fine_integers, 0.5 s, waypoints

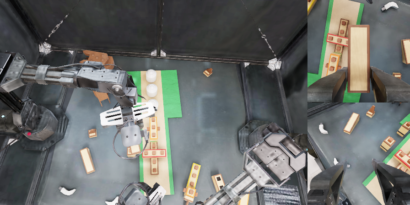R -230 56 127, 48 66 -58, 81 -58 0, 47. L -59 62 231, -23 -7 -97, -33 94 2, 31. Camera -260 -17 867, 44 2 -90, 8 -100 1
-23021,5567,12660,-21949,-11332,-11409,4727,-5918,6201,23141,4867,-28556,372,3054

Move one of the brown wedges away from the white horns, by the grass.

-23027,5567,12655,-21949,-11359,-11385,4792,380,-3102,23851,12396,-26289,1638,0
